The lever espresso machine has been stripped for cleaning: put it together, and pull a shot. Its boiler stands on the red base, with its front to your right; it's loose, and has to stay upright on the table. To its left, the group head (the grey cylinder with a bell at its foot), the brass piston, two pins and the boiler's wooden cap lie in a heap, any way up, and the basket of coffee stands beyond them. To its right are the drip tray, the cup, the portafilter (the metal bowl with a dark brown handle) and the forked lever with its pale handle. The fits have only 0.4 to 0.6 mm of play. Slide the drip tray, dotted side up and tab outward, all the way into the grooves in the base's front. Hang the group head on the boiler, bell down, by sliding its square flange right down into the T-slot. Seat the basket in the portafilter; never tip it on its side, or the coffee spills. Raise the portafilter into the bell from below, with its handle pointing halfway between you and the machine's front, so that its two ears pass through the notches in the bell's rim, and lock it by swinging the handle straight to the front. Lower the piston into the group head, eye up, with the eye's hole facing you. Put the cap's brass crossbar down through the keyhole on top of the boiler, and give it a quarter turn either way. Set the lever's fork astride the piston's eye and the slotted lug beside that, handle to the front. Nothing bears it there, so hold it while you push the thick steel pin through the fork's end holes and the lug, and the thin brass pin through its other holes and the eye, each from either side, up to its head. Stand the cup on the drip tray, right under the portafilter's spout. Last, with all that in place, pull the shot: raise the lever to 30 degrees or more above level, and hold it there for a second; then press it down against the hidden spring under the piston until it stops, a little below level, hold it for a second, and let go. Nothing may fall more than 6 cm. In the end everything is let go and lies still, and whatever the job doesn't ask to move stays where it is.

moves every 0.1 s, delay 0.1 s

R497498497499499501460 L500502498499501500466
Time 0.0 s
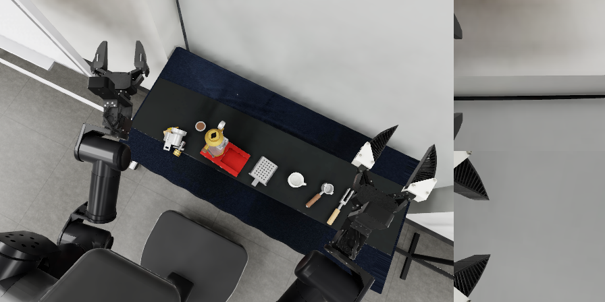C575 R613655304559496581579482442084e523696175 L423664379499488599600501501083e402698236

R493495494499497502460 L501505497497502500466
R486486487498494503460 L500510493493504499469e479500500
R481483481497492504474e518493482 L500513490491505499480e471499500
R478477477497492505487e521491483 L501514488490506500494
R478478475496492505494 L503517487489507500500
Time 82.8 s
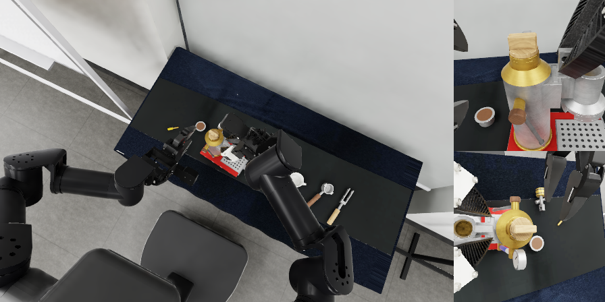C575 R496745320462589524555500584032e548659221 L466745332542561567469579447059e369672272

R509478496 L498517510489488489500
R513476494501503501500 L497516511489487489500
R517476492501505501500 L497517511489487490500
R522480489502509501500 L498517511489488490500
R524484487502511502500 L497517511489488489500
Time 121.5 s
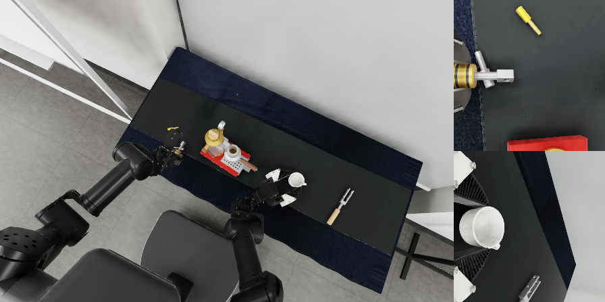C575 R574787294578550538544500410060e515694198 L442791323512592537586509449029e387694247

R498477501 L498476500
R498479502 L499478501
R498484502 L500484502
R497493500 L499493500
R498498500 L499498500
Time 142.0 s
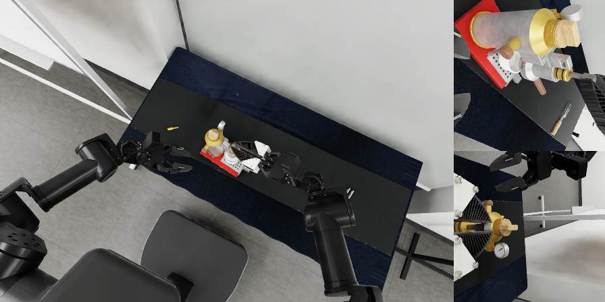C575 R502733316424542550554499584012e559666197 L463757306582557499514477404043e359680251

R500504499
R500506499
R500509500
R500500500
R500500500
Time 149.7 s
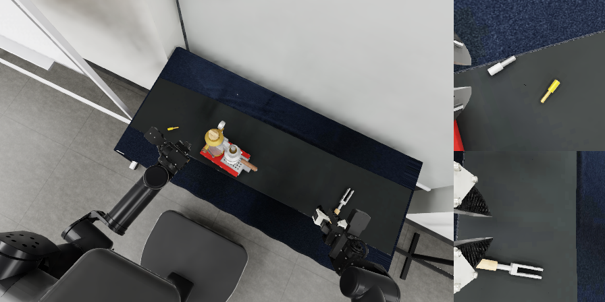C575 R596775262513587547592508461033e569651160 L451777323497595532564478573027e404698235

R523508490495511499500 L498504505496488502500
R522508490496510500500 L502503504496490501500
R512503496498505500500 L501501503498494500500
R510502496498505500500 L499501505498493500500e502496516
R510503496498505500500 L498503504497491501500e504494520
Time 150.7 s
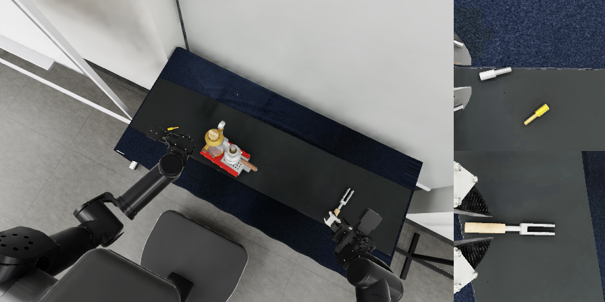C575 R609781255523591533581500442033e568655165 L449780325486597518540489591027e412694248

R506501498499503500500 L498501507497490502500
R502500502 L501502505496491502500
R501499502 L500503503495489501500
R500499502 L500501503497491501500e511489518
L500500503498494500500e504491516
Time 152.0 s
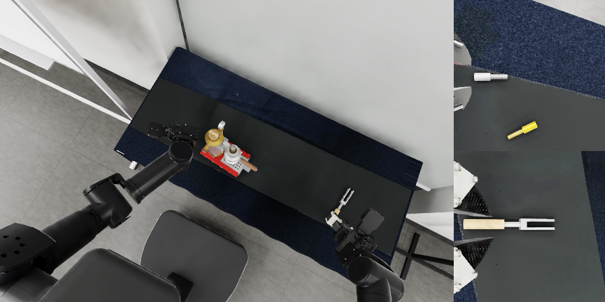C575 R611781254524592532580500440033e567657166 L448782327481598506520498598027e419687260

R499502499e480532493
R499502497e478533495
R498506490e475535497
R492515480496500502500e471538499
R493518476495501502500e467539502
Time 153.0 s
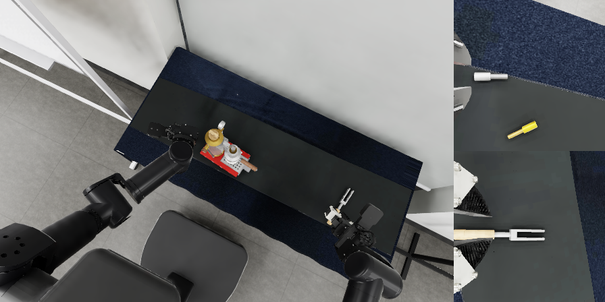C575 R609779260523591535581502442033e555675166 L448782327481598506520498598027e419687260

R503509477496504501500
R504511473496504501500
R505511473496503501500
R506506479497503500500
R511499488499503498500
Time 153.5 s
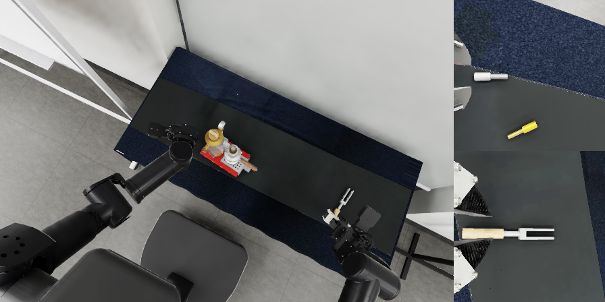C575 R608782256522592533581502441033e553677166 L448782327481598506520498598027e419687260

R509497495
R505499496
R503499498
R502500498
hold
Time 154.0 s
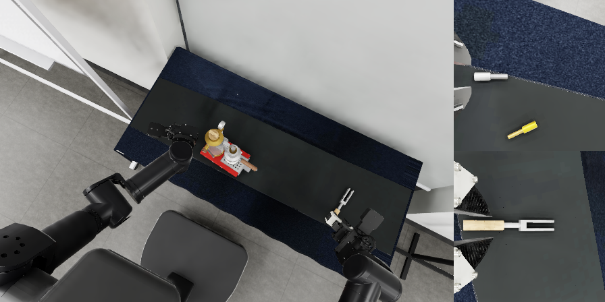C575 R610781255524592532580500440033e552678166 L448782327481598506520498598027e419687260

hold
hold
hold
R501505504 L500506500
R502510507499500501500 L499512501
R502514508 L498514499500501500500
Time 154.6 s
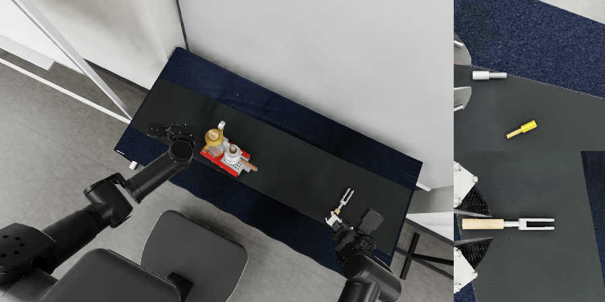C575 R611782254525591532579500439033e551678166 L448782328481598507520497598027e420687260

R504511508 L498513500
R503510506 L499511499
R502508505 L500509499
R501507505 L499507500e502494508
R502505504 L499506500e500495509
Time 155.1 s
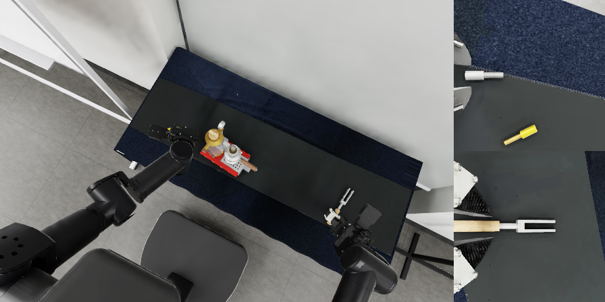C575 R612788258524592531579500439033e552679172 L448789327482598506520497598027e423685262

R502506503 L497505503
R502506503 L499506502
R501505503 L500505499
R500502502 L501502499
hold
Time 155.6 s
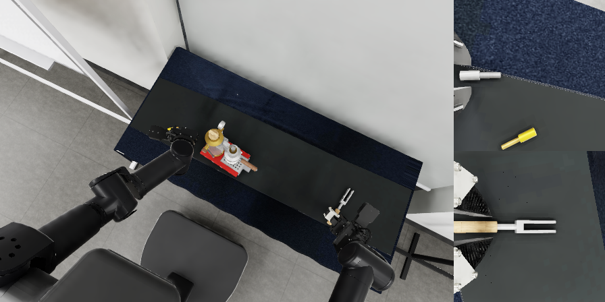C575 R612791259523592531580500439033e552679175 L446792328481598507520497598027e424683264

hold
hold
hold
hold
hold
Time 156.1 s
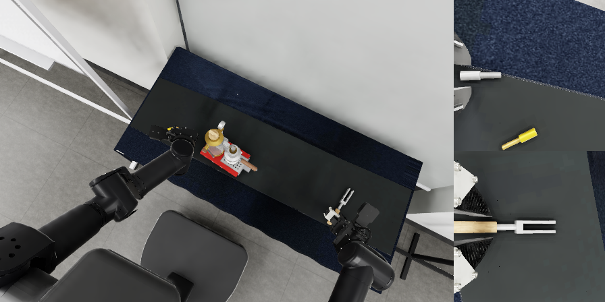C575 R612791259523592531580500439033e552679175 L447792328481598507520497598027e424683264

hold
hold
R501500500500500500468 L500500500501500500473
R501500500500500500468 L500500500501500500473
R500500500500500500475 L498501500500500501480
R500500499500500500483 L497501500500500501489
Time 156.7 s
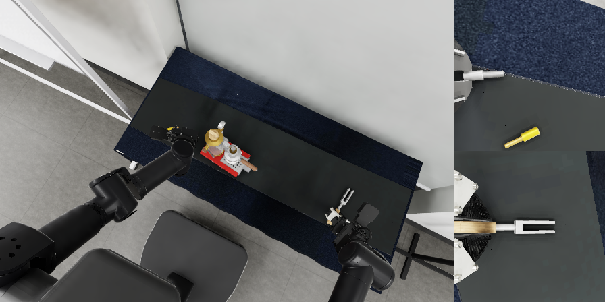C575 R612791259523592531580500439018e552679175 L448791328482598507521497598011e424683264

R500500499500500500483 L498501499500500500489
R500500499500500500483 L499501499500500500489
R501496500 L499496499
R501491500 L499491499
R501481500 L500482501
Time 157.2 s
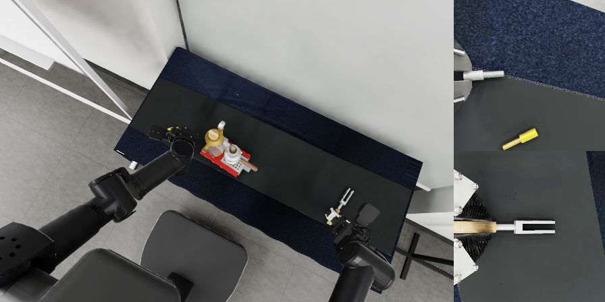C575 R612790259523592531580500439018e552679175 L447791328481598507520497598011e424683264

R501475500 L502475502
R501478500 L503479503
R501484501 L504485502
R500493499 L502492501e492498506
R500498500 L501497501e495497507
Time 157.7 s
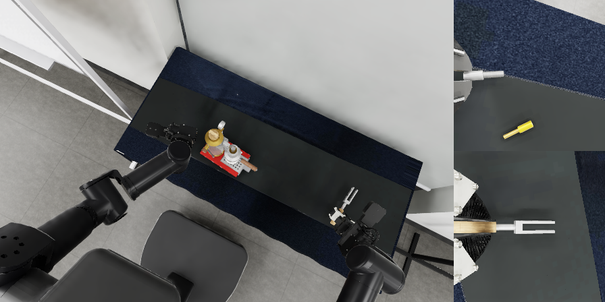C575 R612781259524592531580500439018e553677172 L447782327481598506520498598011e416687262

L501498503
L503497503
L502498502
L502498502
L501499501
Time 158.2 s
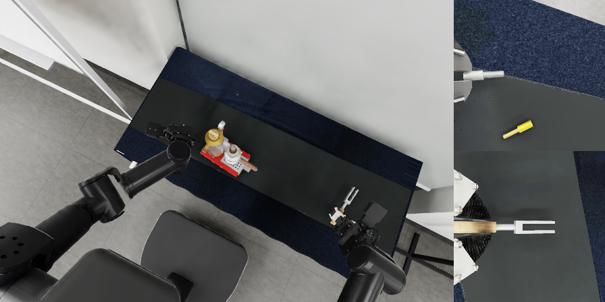C575 R613781259524592531580500439018e553677172 L446782328481598507521497598011e415686264

hold
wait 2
R496498500500498500490 L502497500500502500490
R492495499500496500490 L503495499500503500490
R484489498500492500490 L504490497500507500490
R478485497500489500490 L505487494500511501490
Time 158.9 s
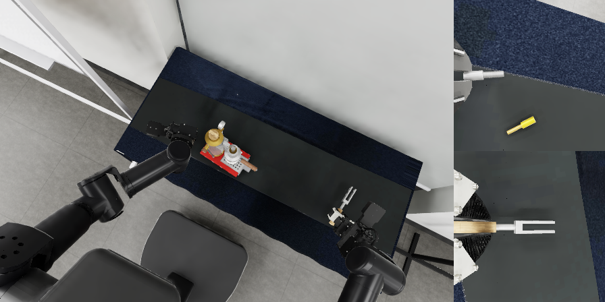C575 R610779259522592532582500443018e554677169 L448780328481598508523497597011e413686264

R470480497500485499490 L508481493501515501490
R464476496500482499490 L512477491501518501490e473497509
R459474495500480500490 L513474491501519501490e472494513
R459474494500480499490 L514472492502520501490
R460475496500480499490 L515472492502521500490
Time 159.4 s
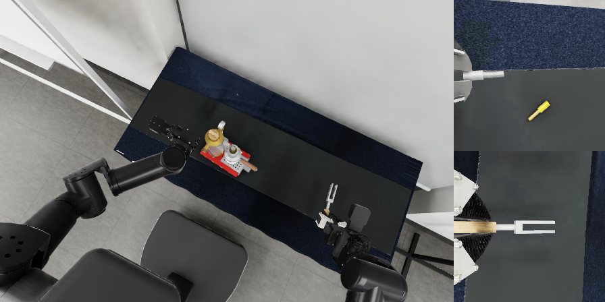C575 R593769257512592538595501468018e557670158 L452769324482598513549497587011e402686267

R459477499500480500490 L513473491501520500490
R464479503500480499490 L512475492501519501490
R467482506500481499490 L513477493501518501490
R479488505500487499490 L509485496501512500490e491488514
R480488510500487499490 L509486496501513500490
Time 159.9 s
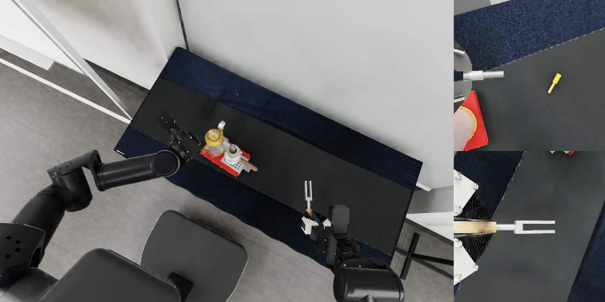C575 R575759257500592540600501498018e562660152 L458758320486597519573497569011e394682271

R476485513501484499490 L510485493501517501490
R481487512501487499490 L508489495501512501490
R483488511500487499490 L508491495501512500490
R477487514500484499490 L509490493501515501490e493485515
R482487513501488499490 L507491495500511500490e496484516
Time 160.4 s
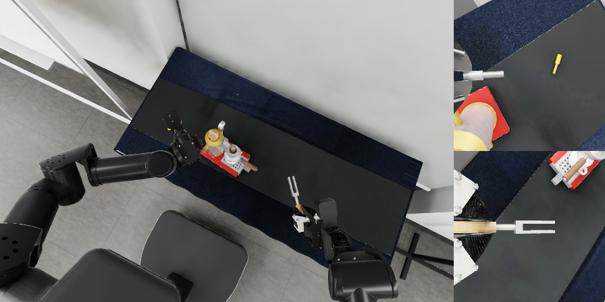C575 R563754262490592538597501523018e566655156 L463752317491597523588497548011e390678275

R483488515501487499490 L508490496501512501490
R479488518500484499490 L509489494501516501490
R483489517501488500490 L509492495501512500490
R484491521502488500490 L507492496501511500490
R482493525501484499490 L509490493501515501490e499483514
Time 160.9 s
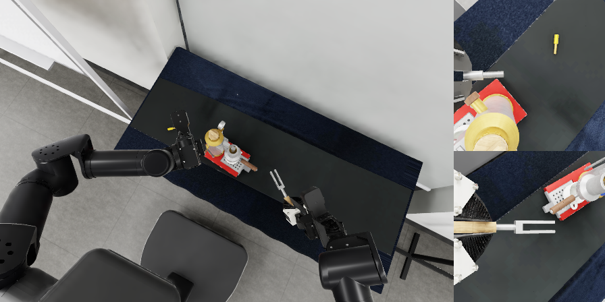C575 R554749268482591536590500543018e568654162 L467747315495597525595497530011e388673280

R485493522501488499490 L508491496500512501490e500481515
R486493525501488500490 L507492498501512501490
R486494528500485500490 L508494495501515501490
R487494526501488499490 L507495495501512500490
R487494526501488499490 L508496495501512500490
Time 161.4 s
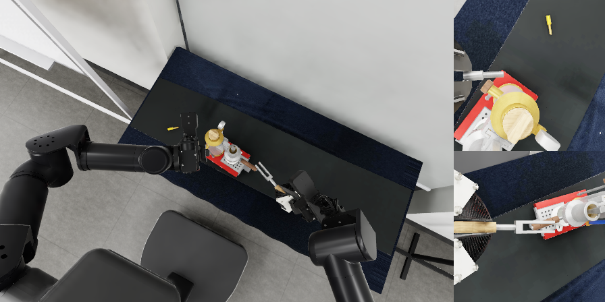C575 R545746278474591531577501564018e569655173 L471744312500596526600498506011e388667285

R484494528500485500490 L509497494501515501490e504484511
R487494525501488500490 L508497495500512501490e505484511
R488495524501490499490 L507498497501513501490
R486497523500490499490 L510501494501516501490
R487496519501493500490 L506501496501511501490
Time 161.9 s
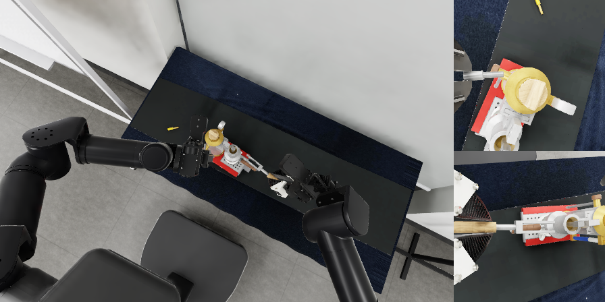C575 R537744290468591525561500579018e567656187 L476743308506596526598499481011e389661289

R491496514501495500490 L508500496501511501490
R492498512500496499490 L510501494501516501490e508488507
R491498511 L513501493501519501490e510486508
R493498507 L511501495501518501490
R499500502 L507501498501511501490
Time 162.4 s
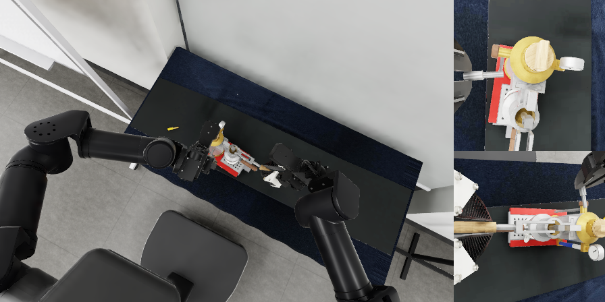C575 R532743296466591523555499584018e565657195 L482743305512596524589500455011e393657292

L506500502501507501490
L508500503501508500490
L508500503501507500490
L506500505501504500490
L506500505501503500490
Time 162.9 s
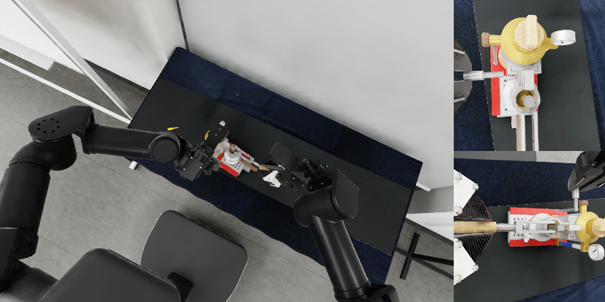C575 R531743297466591523555499584018e565657195 L485743305515596523582501443011e396654293

L505500505501503500490
L504500505
L503500506
L502500504
hold
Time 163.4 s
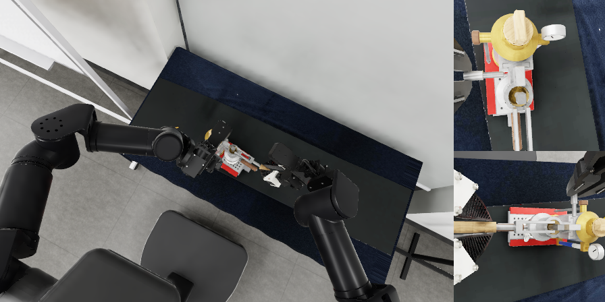C575 R531743297467591523555499584018e565657195 L487743307516596523580501441011e398654294

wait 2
R499500501
R498500502500500501490
R497500503
R497500503
R496499503
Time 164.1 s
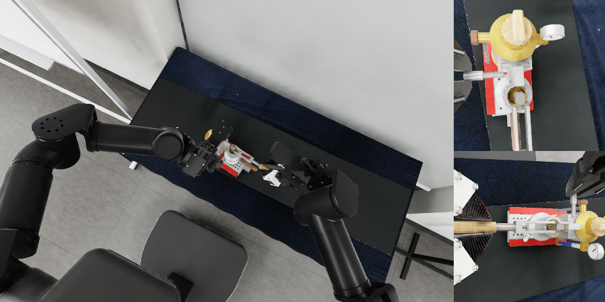C575 R531743298466591523555499584018e564657196 L488743307516596523580501440011e398653294

R496499502
R495500503
R494500504
R493499505
R494499505
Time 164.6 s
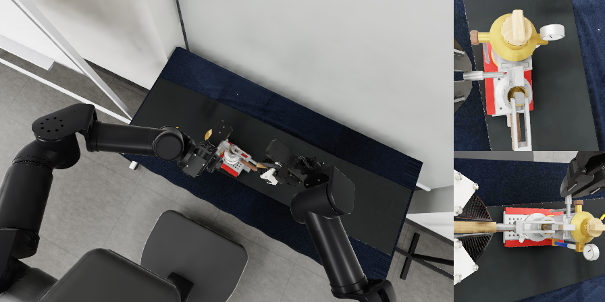C575 R529743299466591523555499584018e564658197 L488743307516596523580501440011e398653294

R496500504
R496500504
R495500504
R495500504
R496500503
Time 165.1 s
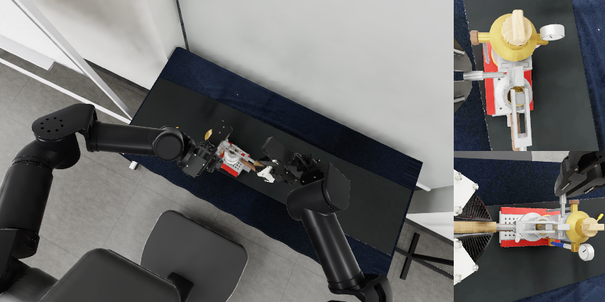C575 R526743301466591523555499584018e563658200 L488743307516596523580501440011e398653294

R497500503
R497500503
R497500503
R496500503
R495500504
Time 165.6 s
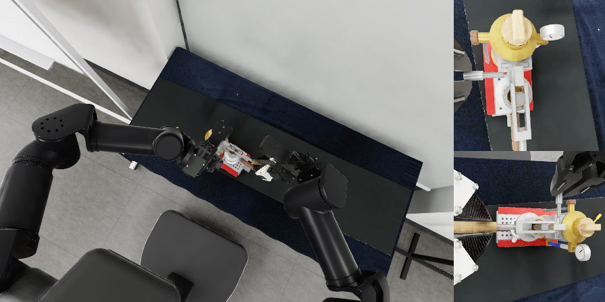C575 R524743302466591523555499584018e562659201 L488743307516596523580501440011e398653294

R494500505
R496500503
R496500503
R495500504
R495499504
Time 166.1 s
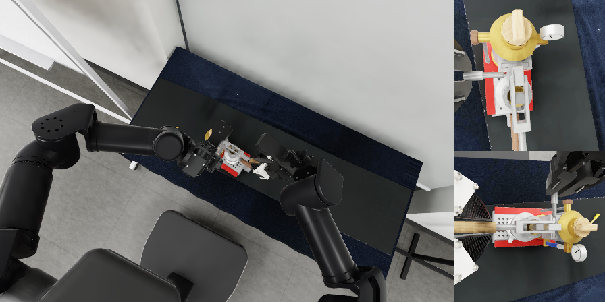C575 R522743303466591523555499583018e561659203 L488743307516596523580501440011e398653294

R496499503
R497500503
R497500503
R498500502
hold
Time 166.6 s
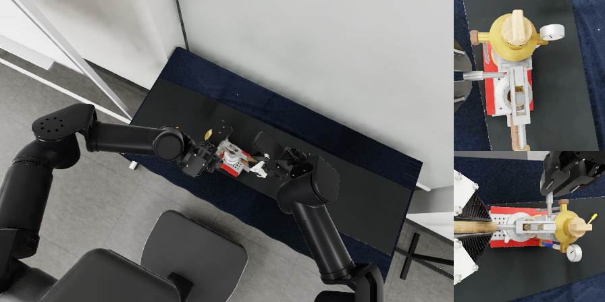C575 R520743304466591523555499584018e560659204 L488743307516596523580501440011e399653294

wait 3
L501500501
L502500503
L502499504500499501490
L502498504
L502498502
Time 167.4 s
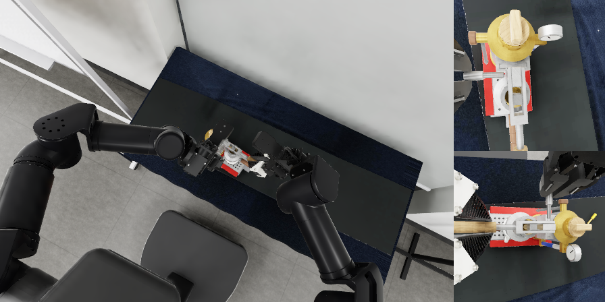C575 R520743305466591523555499584018e560659204 L488743308515596524581502441011e399653294

L501499502
L501499502
L501499502
L501500502
L500501501
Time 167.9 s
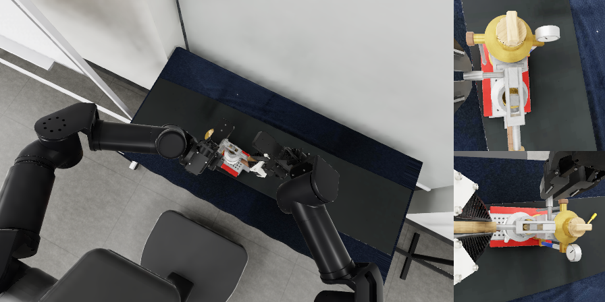C575 R520743305466591523555499584018e560659204 L488743309515596524581502441011e400653294

L500499501
L500498501
L501497501
L502497500
L502499500
L502500500
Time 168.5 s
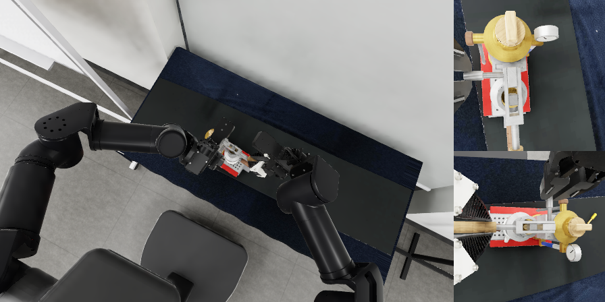C575 R520743305466591523555499584018e560659204 L489743309515596524581502441011e401653294

L501501500
L501502500
L501501501
L501499502
L501499502
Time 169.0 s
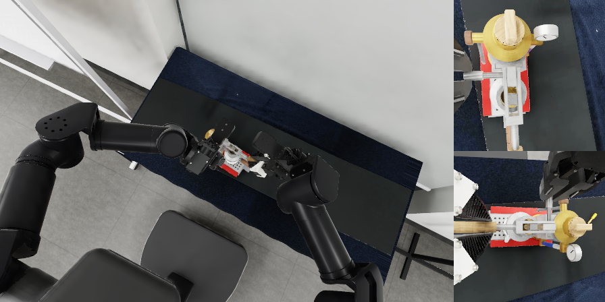C575 R520743305466591523555499583018e560659204 L489743309515596523581502441011e401653294

L501499503
L502499503
L502499504
L503499505
L503498505
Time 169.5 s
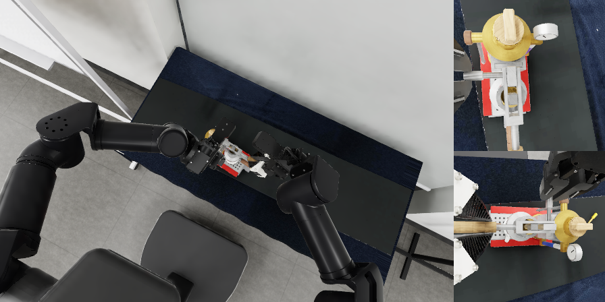C575 R520743305466591523555499583018e560659204 L489744309514596523580502441011e401653294

L500500500500500500490
L500500500
hold
hold
hold
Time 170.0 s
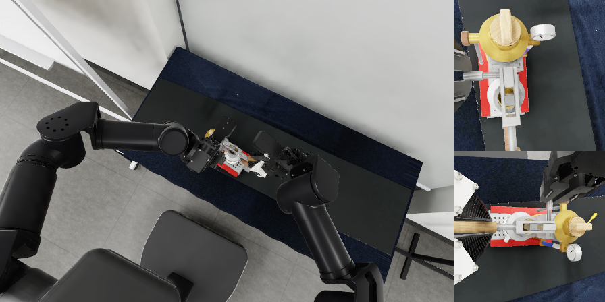C575 R520743305466591523555499583018e560659204 L490743310514596523580502441011e402653294

hold
L499499499
R499500500 L499498498498499500490
L499498499
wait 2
R500501500 L501500502
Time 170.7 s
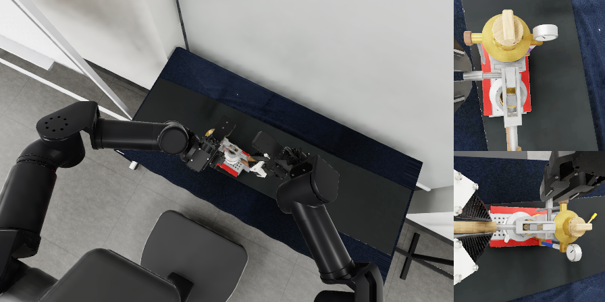C575 R520743305466591523555499583018e560659204 L489743310514597521581501441011e402652294

L501500502
hold
R500500499 L501499501
hold
R500499499 L501498501
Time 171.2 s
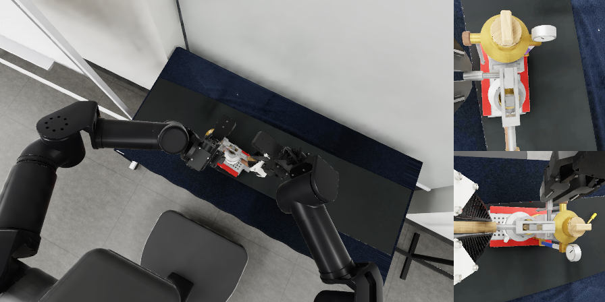C575 R520743305466591523555499584018e560659204 L489743310514597521581501441011e402652294

R500498500 L501498500
R500499500 L501498500
R501499500 L501498501
R501500500 L501499501
R500500500 L502500502
R500500500 L502500502
L502500502
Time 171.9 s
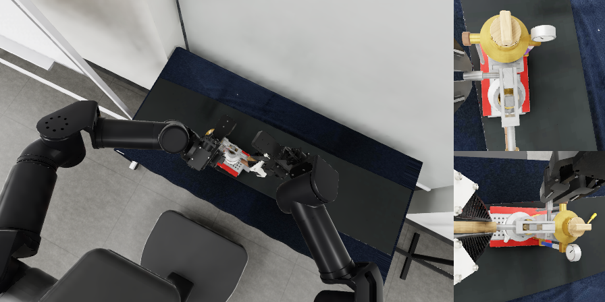C575 R520743305466591523555499583018e560659204 L489743311514597521581501441011e402652294

L502499503
L503499504
L504499505
L504499506
L504499506
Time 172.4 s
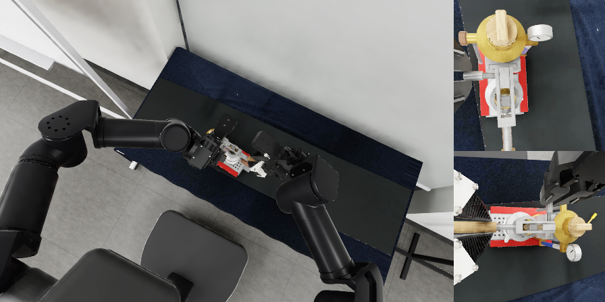C575 R520743305466591523555499583018e560659204 L490743312514597521581501441011e404652294

L504499506
L503499506
L503499505
L504500505
L505500507
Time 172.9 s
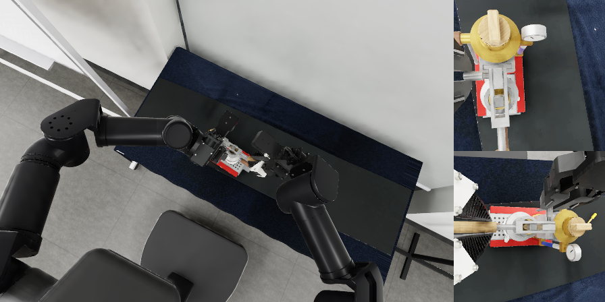C575 R520743305466591523555499583018e560659204 L491743313514597521581501441011e405651294

L500500500500500500490
L500500500
hold
hold
hold
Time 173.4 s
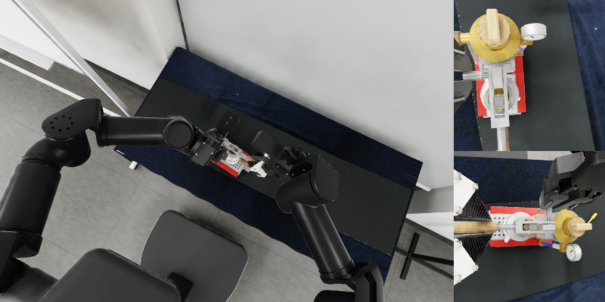C575 R520743305466591523555499583018e560659204 L491743313513597520580501441011e406651294

L501500501500500500514
L501500501500500500506
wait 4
L498500499
L497500497
L496499495
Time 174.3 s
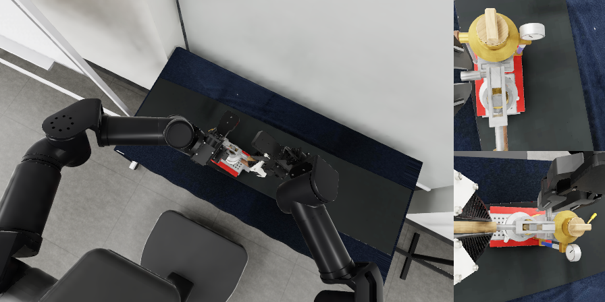C575 R520743305466591523555499584018e560659204 L492743314514597521580501441017e406651294

L496499493
L496500492
L498500494
L498500494
L497499494
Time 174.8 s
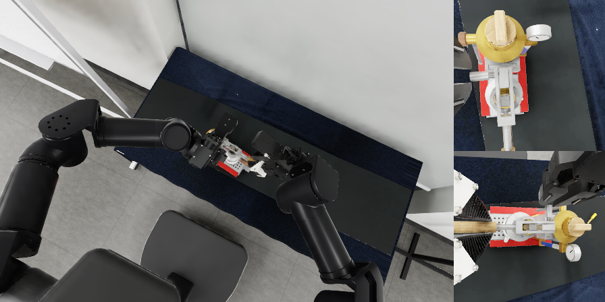C575 R520743305466591523555499584018e560659204 L490743312513597521580502441017e404652294

L498500495
L499501497
hold
hold
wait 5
L500500500500500500483
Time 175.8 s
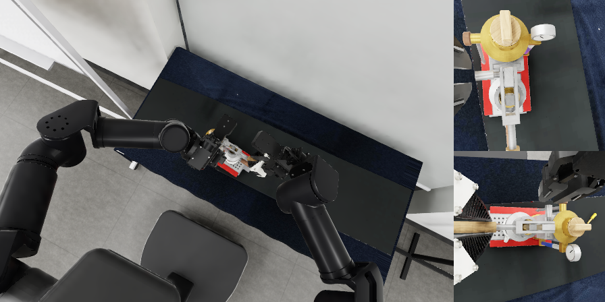C575 R520743305466591523555499584018e560659204 L490742310513597521580501441017e403652294

L500500500500500500483
L500500500500500500488
hold
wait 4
L502500502
L503500503
